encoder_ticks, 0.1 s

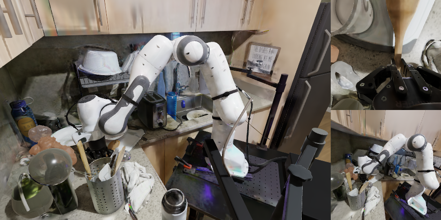R joints 25 26 12 -115 -8 139 -67, 486 361 207, 1 -2 -100, -95 -31 0, 19. Camera -67 775 818, 40 -79 -46, -89 -45 0
2329,2343,2189,744,1951,3629,1283,19

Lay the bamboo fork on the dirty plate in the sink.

2311,2207,2195,735,2015,3514,1288,0
